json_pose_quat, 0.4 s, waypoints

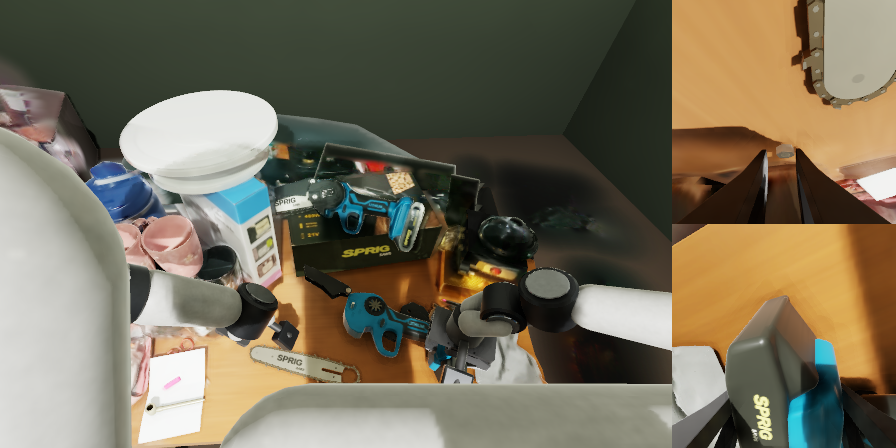R 317 -149 51, 0 0 -100, 38 92 0, 57. L 388 269 14, 13 42 -90, -95 31 1, 18. Base. Camera 63 61 655, 70 0 -72, 0 -100 0
{"right": {"position": [0.317, -0.149, 0.051], "rotation": [0.002, 0.196, 0.981, -0.001], "gripper": 0.057}, "left": {"position": [0.388, 0.269, 0.014], "rotation": [0.180, -0.571, 0.789, 0.138], "gripper": 0.018}, "base": [0.000, 0.000, 0.000]}

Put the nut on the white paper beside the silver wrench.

{"right": {"position": [0.317, -0.149, 0.052], "rotation": [0.003, 0.194, 0.981, -0.002], "gripper": 0.047}, "left": {"position": [0.390, 0.251, 0.025], "rotation": [0.178, -0.569, 0.791, 0.138], "gripper": 0.000}}
